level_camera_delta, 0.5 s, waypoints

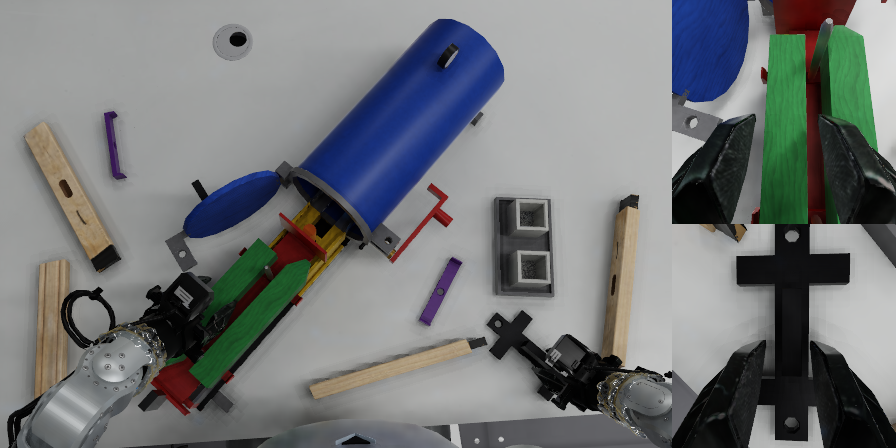R 273 818 6, -38 87 31, 67 2 74, 27. L -138 711 82, 45 72 53, 76 1 -65, 38. Camera 839, 0 97 23, 100 0 0

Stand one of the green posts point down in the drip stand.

R507440496503499501501 L520535523499500500501
